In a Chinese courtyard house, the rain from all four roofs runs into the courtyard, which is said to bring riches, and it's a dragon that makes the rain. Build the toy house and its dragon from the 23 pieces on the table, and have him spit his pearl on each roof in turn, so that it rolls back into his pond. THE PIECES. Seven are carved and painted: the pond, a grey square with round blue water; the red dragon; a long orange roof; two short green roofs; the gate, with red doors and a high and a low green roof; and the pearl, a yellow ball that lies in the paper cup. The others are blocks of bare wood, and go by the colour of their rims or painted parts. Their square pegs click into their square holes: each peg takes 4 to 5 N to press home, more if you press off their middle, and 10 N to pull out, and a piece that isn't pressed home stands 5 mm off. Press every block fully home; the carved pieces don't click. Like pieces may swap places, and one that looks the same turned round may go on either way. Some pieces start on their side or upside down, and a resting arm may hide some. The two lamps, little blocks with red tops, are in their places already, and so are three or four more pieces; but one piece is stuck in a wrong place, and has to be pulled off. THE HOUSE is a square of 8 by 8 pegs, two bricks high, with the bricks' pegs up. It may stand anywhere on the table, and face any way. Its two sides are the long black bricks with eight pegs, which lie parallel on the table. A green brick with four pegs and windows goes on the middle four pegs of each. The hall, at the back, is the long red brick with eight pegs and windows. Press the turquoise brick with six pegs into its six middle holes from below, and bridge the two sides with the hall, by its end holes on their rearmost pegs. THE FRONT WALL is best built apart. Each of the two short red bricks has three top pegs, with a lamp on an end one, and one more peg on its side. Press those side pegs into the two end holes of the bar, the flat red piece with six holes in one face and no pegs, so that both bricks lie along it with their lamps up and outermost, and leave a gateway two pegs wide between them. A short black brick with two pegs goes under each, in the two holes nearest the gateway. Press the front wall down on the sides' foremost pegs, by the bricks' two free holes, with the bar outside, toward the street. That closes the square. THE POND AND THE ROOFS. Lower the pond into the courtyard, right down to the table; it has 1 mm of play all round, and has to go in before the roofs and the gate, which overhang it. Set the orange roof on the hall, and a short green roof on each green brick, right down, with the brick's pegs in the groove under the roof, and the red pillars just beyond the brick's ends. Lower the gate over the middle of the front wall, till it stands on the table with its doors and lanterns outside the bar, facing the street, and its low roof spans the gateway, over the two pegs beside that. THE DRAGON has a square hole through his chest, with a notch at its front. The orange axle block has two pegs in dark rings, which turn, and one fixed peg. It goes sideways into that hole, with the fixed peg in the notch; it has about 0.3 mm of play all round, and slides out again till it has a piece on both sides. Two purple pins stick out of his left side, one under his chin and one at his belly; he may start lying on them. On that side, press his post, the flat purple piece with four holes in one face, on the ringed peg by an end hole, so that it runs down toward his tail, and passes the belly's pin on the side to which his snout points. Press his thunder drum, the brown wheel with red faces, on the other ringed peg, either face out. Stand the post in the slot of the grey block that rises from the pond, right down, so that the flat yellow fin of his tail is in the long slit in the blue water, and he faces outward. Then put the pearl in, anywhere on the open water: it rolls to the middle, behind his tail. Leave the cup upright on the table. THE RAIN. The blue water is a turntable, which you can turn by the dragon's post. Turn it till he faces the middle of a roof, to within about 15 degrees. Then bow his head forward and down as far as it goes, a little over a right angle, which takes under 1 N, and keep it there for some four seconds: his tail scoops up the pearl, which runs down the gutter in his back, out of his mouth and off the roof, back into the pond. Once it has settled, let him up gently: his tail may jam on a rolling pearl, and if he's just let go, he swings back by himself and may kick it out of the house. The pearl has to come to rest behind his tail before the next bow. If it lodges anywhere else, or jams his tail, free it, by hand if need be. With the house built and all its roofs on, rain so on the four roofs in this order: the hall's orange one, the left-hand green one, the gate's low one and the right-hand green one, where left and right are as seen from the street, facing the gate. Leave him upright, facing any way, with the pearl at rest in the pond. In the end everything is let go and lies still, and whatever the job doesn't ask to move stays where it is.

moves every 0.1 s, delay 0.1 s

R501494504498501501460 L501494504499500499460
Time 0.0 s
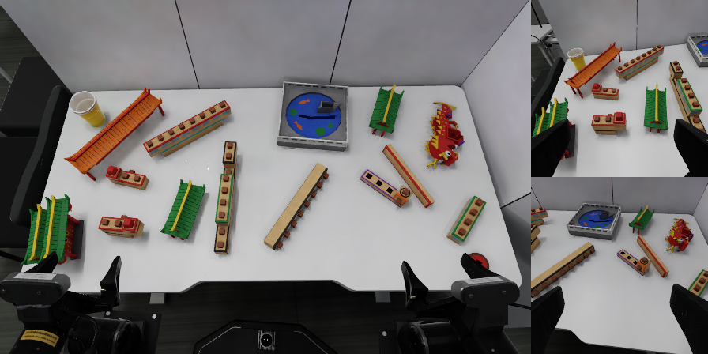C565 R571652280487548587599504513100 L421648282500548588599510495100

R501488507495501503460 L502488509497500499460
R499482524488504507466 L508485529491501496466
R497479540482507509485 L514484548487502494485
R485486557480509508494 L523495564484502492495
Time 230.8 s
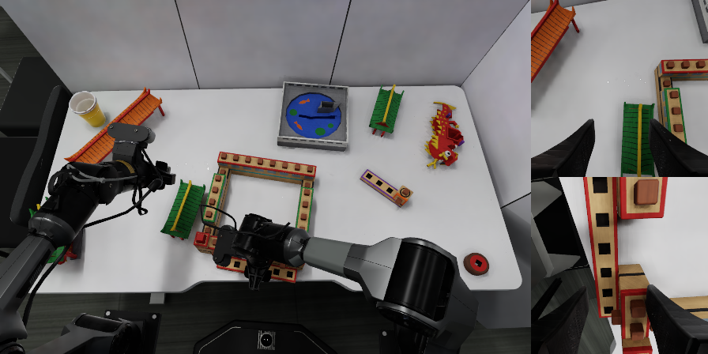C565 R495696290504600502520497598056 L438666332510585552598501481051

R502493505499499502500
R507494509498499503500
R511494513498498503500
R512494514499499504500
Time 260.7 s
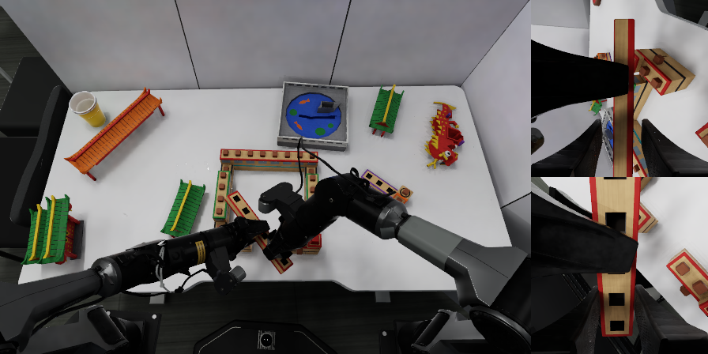C565 R501673291454587481565548559031 L497672302579549537455587481037

hold
hold
hold
L499501500500500501463
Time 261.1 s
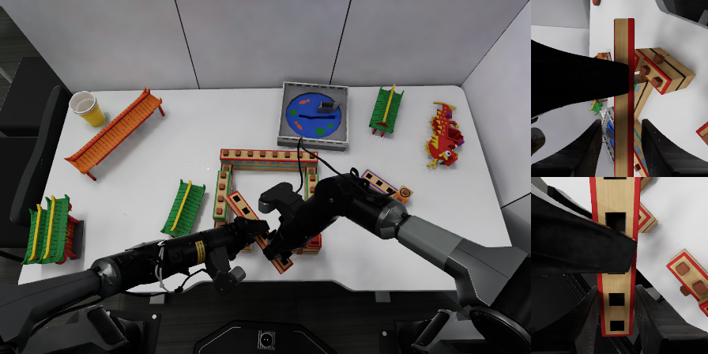C565 R501673291454587481565548559031 L496672302579549537454587482037

L499501500500500501463
L500500500500500500478
L500500500500500500485
L500500499500500500485
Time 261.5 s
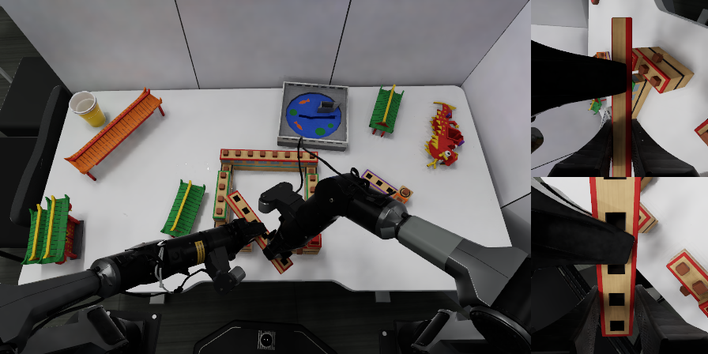C565 R501673291454586481565548559031 L496672302578549537454587482015

L500500499500501500485
hold
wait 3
R500500500500500500521
R500500500500500500521
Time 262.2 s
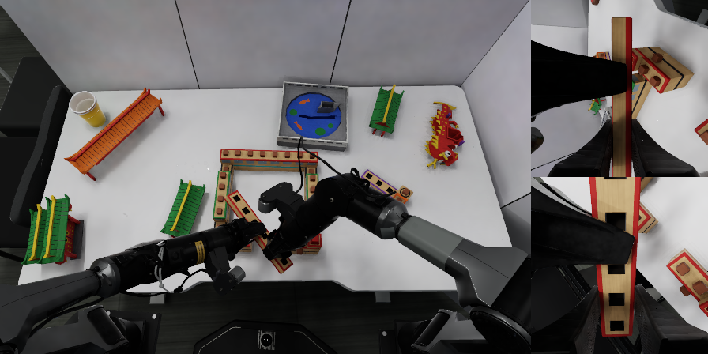C565 R501673291453586481565548559033 L496672302579550537454587482015

R500500500500500500518
hold
hold
hold
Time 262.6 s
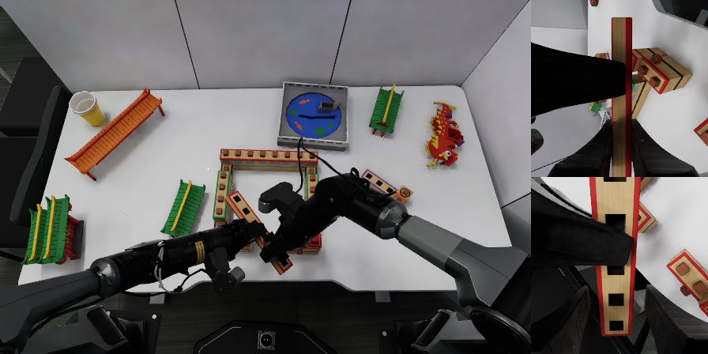C565 R501673291453586481565548559051 L496672302579550537453587482015

R503493501
R507486503
R512479506501500500500
R516476507
R525481521508501501500 L501494501498497500490
R532486534514502502500 L502489501496495500490
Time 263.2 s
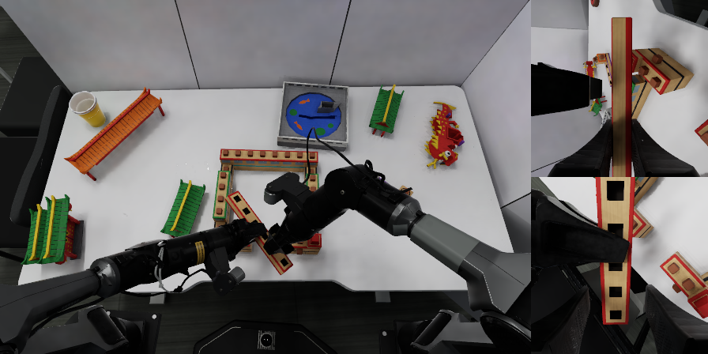C565 R505665295451586485564548560051 L496672302579549537454587482015

R544491548523503502500 L503488501487485502490
R552495556529504500500 L503490499478477504490
R559498557532504497500 L500497490468470507490
R562499554532504495500 L497504482462467508490
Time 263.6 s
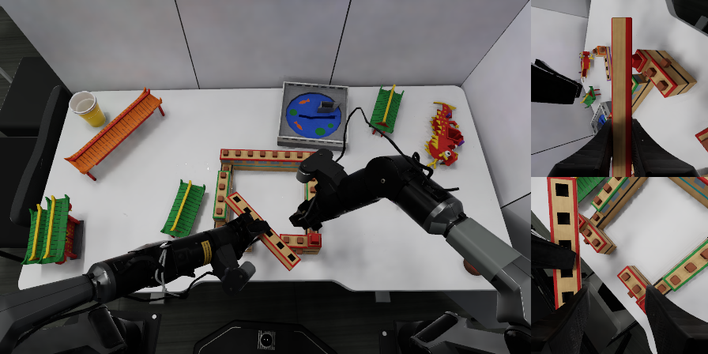C565 R523662314449585516568527568051 L498668300567562540459577451015

R557500543528504493500 L493511475460466510490
R551501534524503491500 L490516471460467513490
R536503522517502492500 L492523468458470515490
R525505514511501494500 L494528465457472516490
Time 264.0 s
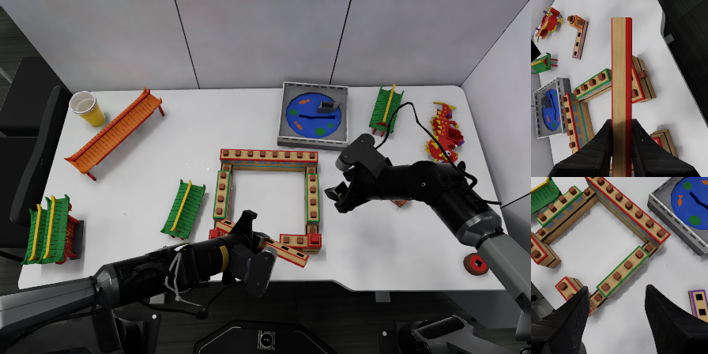C565 R538662324456581538571505570051 L496673292545584529477542412015

R514504507506500496500 L501540470460478515490
R507503503502500498500 L506551476464482513490
R503502501 L505561492474488510490
R502501500 L502566505483493507490
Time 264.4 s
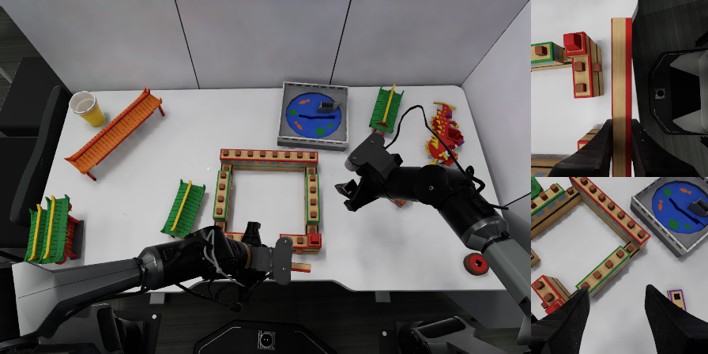C565 R540662325458581541571501570051 L497690286529596504494505400015

R502501500 L499555512492497504490
R502502500 L497543513497499502490
R502502500 L496525512
L496513511
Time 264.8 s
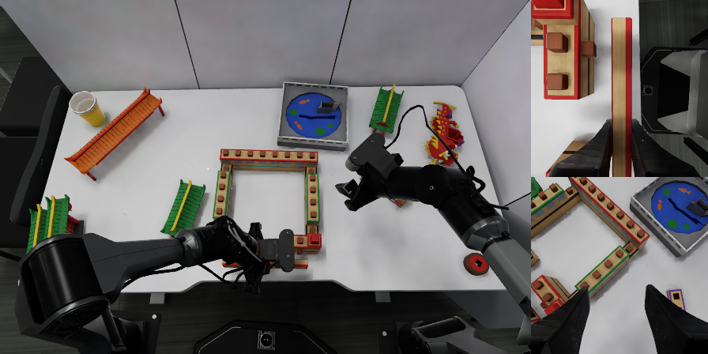C565 R540662325458581541571501570051 L497702291527596501498501400015

L497506506
L499503502
hold
L500502499
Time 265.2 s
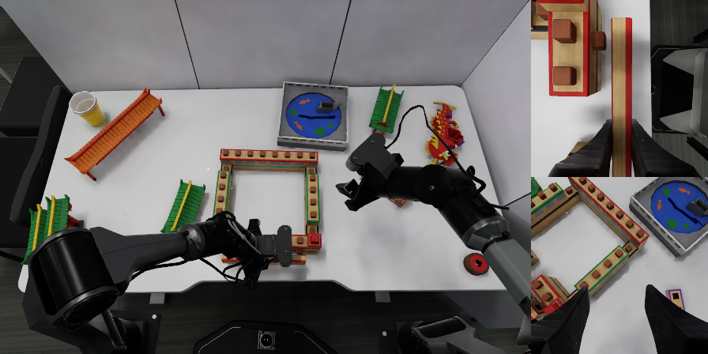C565 R541663325458581541571501570051 L496703292527596501498501400015

L500502499
L500502499
hold
L500501498
L500501498
hold
L499501499
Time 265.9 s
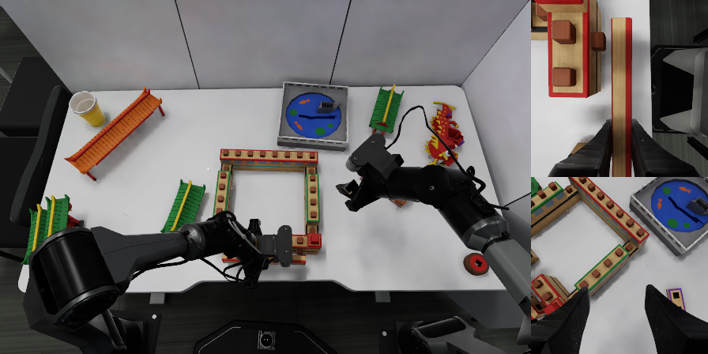C565 R541663325458581541571501570051 L496703292527596501497501400015

L499501499
L499501498
L499501498
L499501498
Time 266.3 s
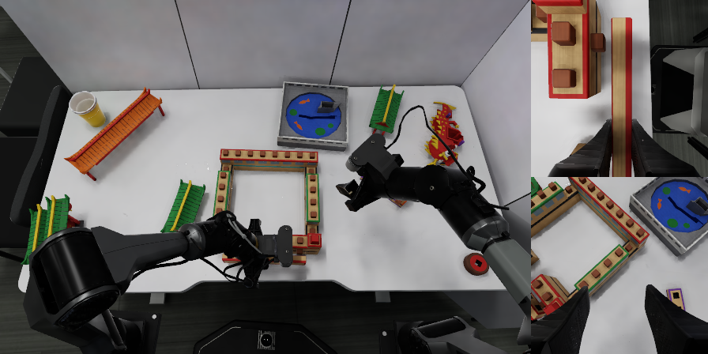C565 R541663325458581541571501570051 L496703292527596500496501400015

L499501498
L499501498
L499501498
L499501498
L499501498
hold
L499501501
L500501504
L500500506
L500500507
L500500506
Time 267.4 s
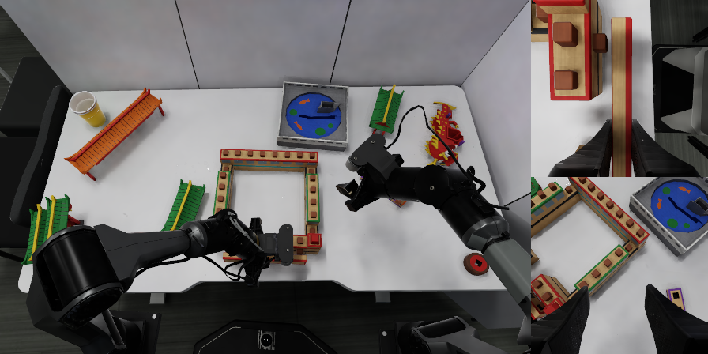C565 R541663325458581541571501570051 L497704294527596500496501400015

L500500505
L500500503
L500500502
hold
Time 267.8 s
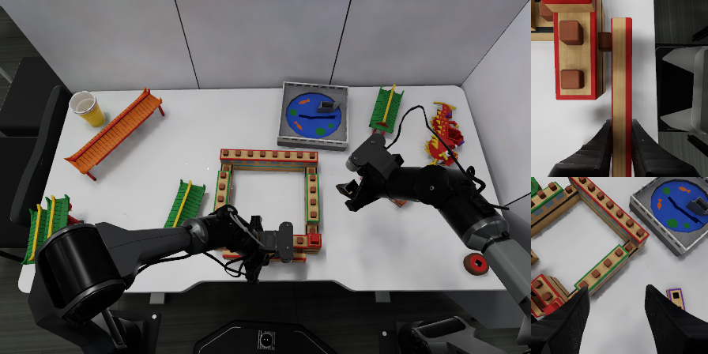C565 R541663325458581541571501570051 L497704294526597499496500400015

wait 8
L504497505502499498490
L508493508503498496490
L509493508504498496490
L509492509504498496490
L509492509504498496490
L509493509504498496490
L509493508504498496490
L508493508504498496490
L507494508504499496490
L507494508504499496490
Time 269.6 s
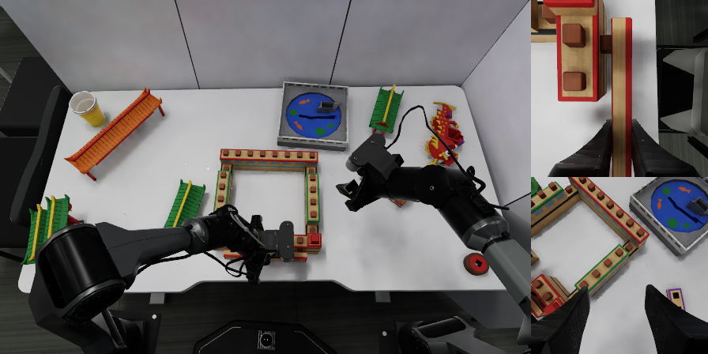C565 R541663325458581541571501570051 L497703294526596499497500400015

L507494508504499496490
L507494508504499496490
L507494508504499497490
L507494508504499497490
L507493508504499496490
L507494507503499496490
L507494507504499497490
L507494507504500497490
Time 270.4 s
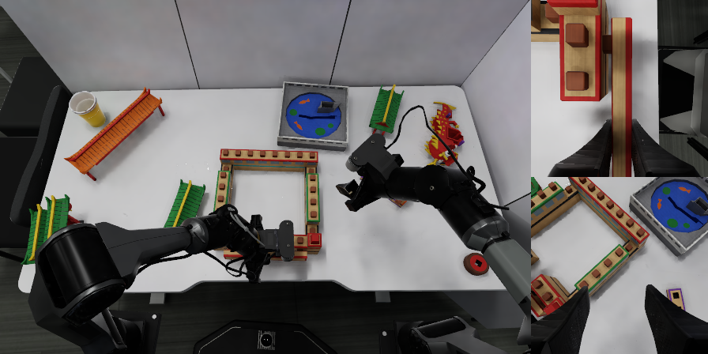C565 R541663325458581541571501570051 L497703295527596500498500400015

L507494507504500497490
L507494507504500497490
L507494506504500497490
L507494507504500497490
L507494507503500497490
L507494507504500497490
L507494506504500497490
L507494506504500497490
L507494507504500497490
L507494507503500497490
L507494507503500497490
L503496505503501498490
L498499504503501500490
L497499504503502500490
L497499503503502500490
L497499503503502500490
L497499503503502500490
L498499503503502500490
L498499503
L498499503
L498499502
L498499503
L498499502
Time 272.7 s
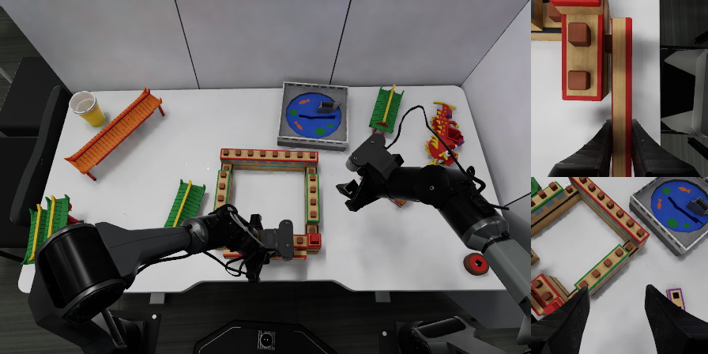C565 R541663325458581541571501570051 L497703295526596500498501400015

L499499502
L499499502
L499499502
L499499502
L499499502
L499499501
hold
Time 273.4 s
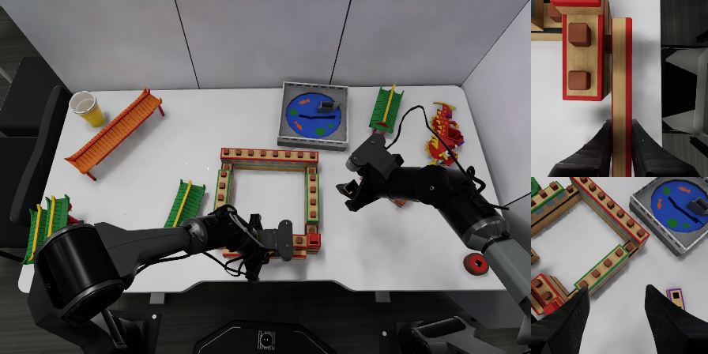C565 R541663325458581541571501570051 L496703295526596501497502400016

hold
hold
hold
L500499502
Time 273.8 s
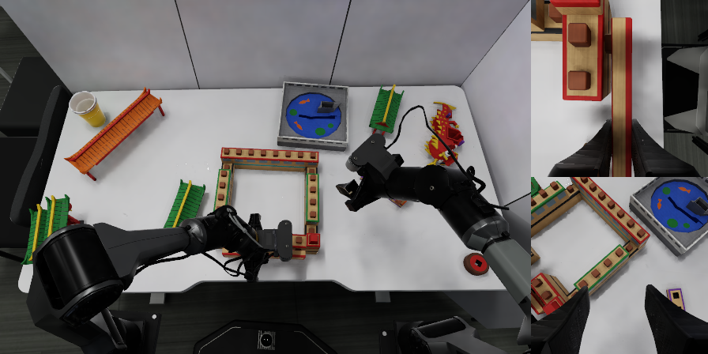C565 R541663325458581541571501570051 L496703296526596502496503400016

L498499504501501500490
L497499503500501500490
L496500501499501501490
L497500500
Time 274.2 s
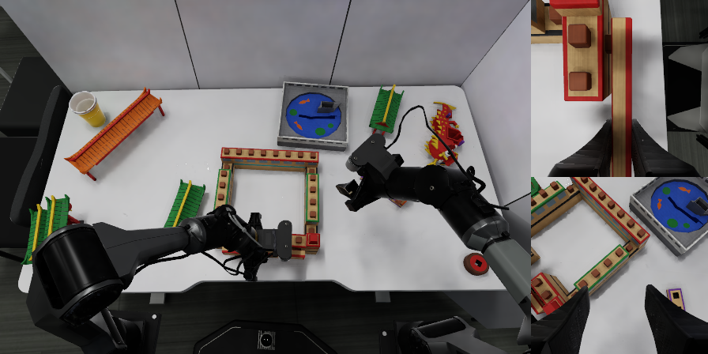C565 R541663325458581541571501570051 L496703296526596503493504400015

L497500500
L497500499
L497500499
L497500500
L497500500
L498500499
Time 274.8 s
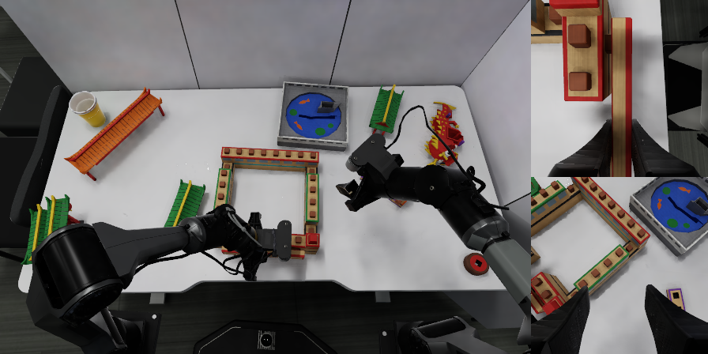C565 R541663325458581541571501570051 L496703297526596503493505400015

L498500499
L498500499
L498500499
L498500499
L498500499
L498500499
L498500499
L498500499
hold
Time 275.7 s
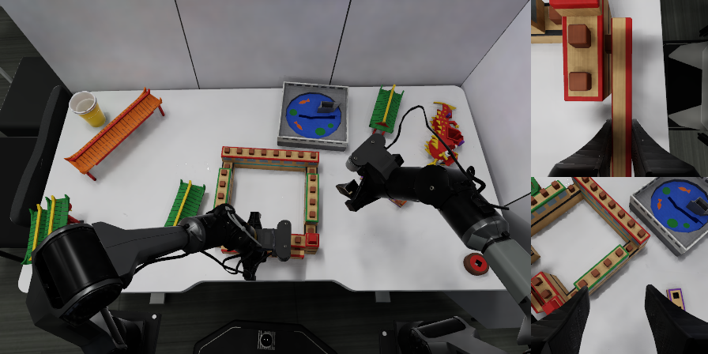C565 R541663325458581541571501570051 L495703297526596502492505400015

hold
hold
R498498498498504502524
R497497497495507504524
R493500493487517510513
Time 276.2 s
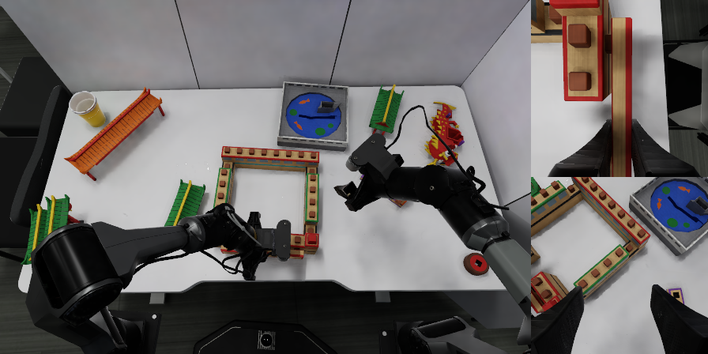C565 R541663325459581541575506565074 L495703297526597502492504400015

R489502489481524515500
R486506485475531518500
R485509482472534518500
R484513480469536518500
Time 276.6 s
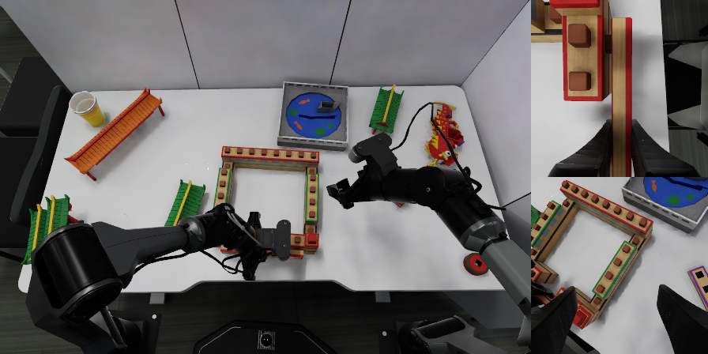C565 R538663323456582538588529538075 L495703297526597502493504400015

R485517479468537517500
R485520478467537516500
R485520478467537515500
R486520477467538514500
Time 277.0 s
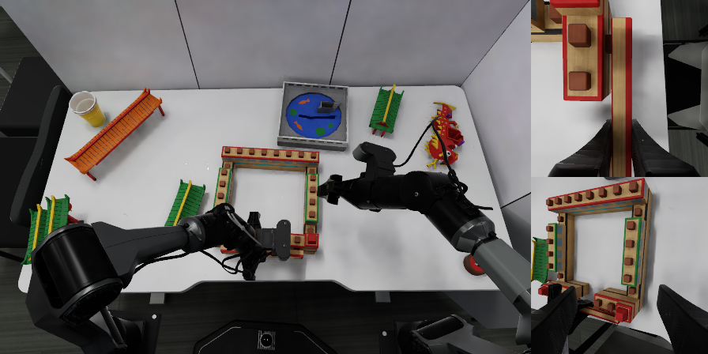C565 R533669317455584529583552480075 L495703297526597502493504400015

R486520476467538512500
R486521476467539511500
R486521476467539510500
R487522475467540508500
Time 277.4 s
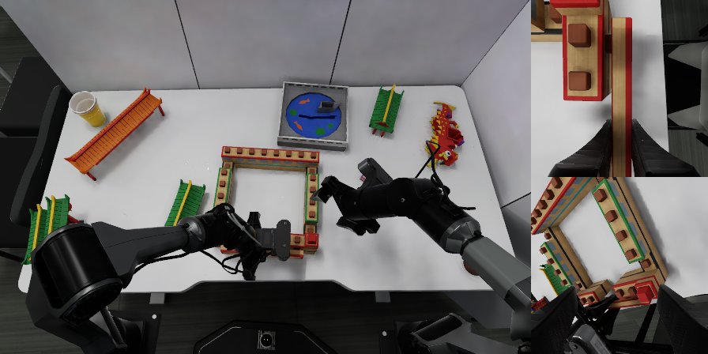C565 R530674311454587521561547436075 L495703297526597502493504400015

R487523476467540507500
R488525476468540505500
R488526477469540504500
R489526479473535502500
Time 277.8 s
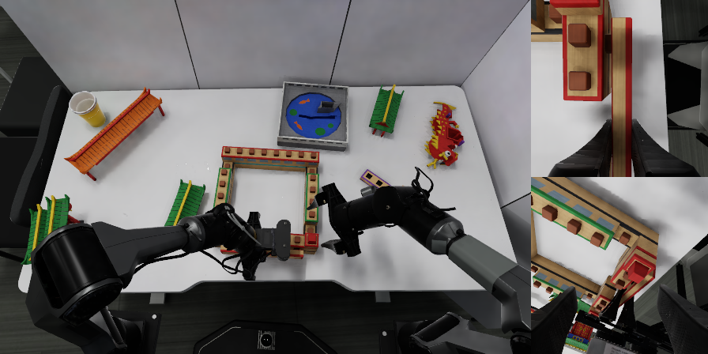C565 R526681304456589511522522405075 L495703297526597502493504400015

R489526482477531501500
R491523487484521500500
R493521490489514499500
R496514494494507499500
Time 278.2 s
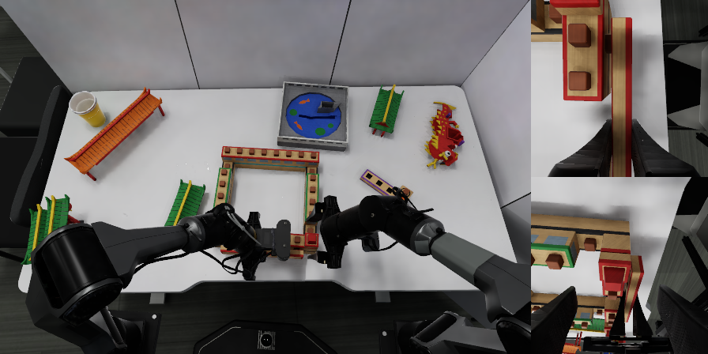C565 R523689300457590506495504400075 L495703297526597502493504400015

R498508495496504500500
R499504496
R499503496
R500503496
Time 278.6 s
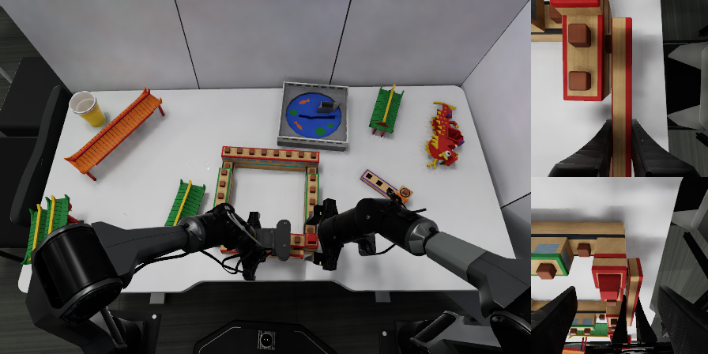C565 R523690299457590505491502400075 L495703297526597502493504400015

R500503496
R500503496
R500503496
R500503496
R500503496
R500503497
R500502497
R499501498
hold
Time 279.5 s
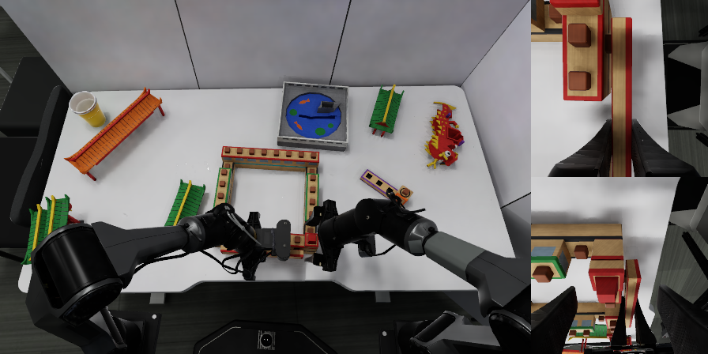C565 R523690299457590504491501400075 L495703297526597502493504400015

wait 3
R497505500
R494510500
R491516501
R490518501
R490520501
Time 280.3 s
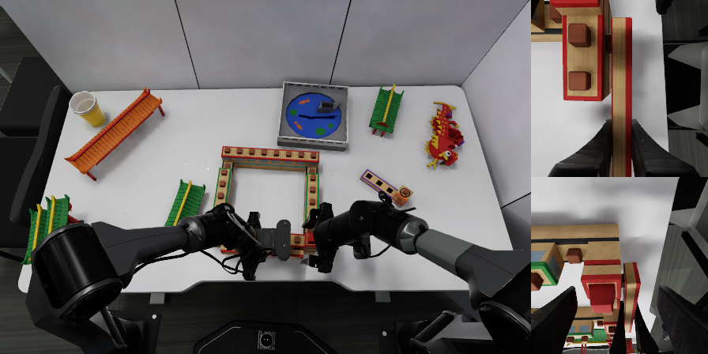C565 R520695298458591503490499400075 L495703297526597502493504400015

R490520502
R492517502
R493514502
R496507501
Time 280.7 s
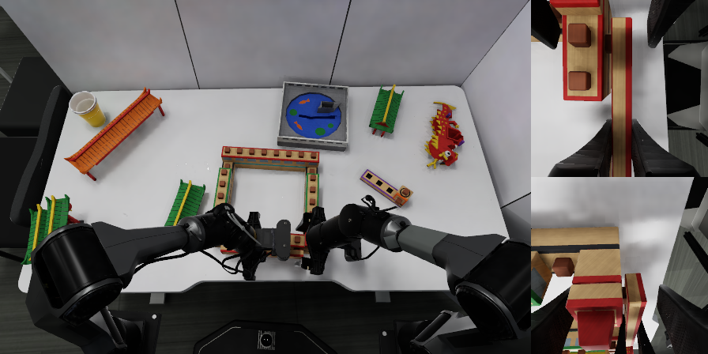C565 R517701299458590504490499401075 L495703297526597502493504400015

R498503501
hold
hold
hold
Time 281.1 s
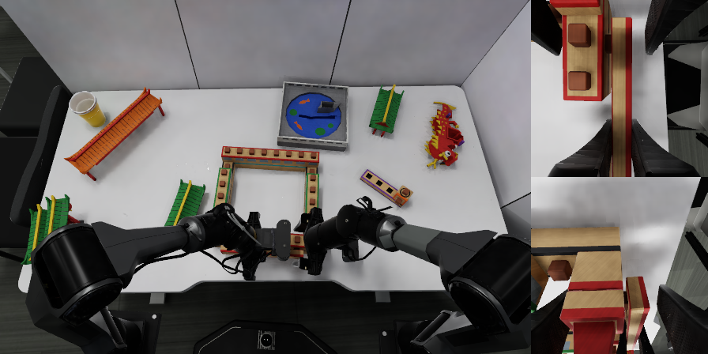C565 R517702299457590504490499401075 L495703297526597502493504400015

R500500501501499500460
R500500500501499500460
R500500500501499499460
R501500500500500499460
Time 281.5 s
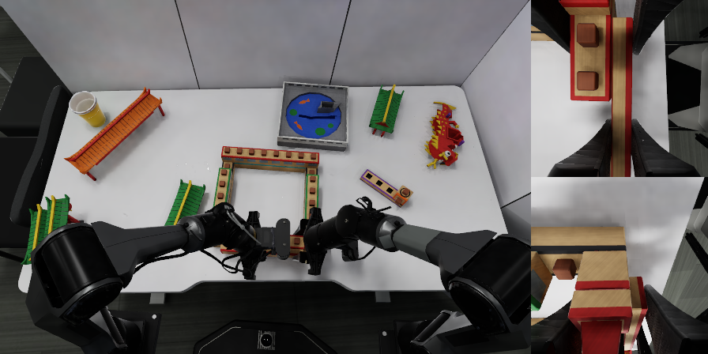C565 R517702299457590504491501400047 L495703297526597502495504400016

R501500500500500500460
R501500500500501500460
hold
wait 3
R501501500500500500528 L500500500500500500540
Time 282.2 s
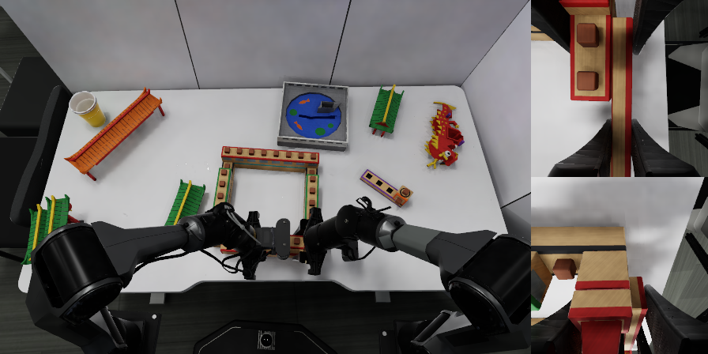C565 R517702299457590504491501400047 L495703297526597502495504400016

R501501500500500500528 L500500500500500500540
R501500500500500500524 L500500500500500500540
R500499501500500500506 L500500500500500500540
L500500500500500500540
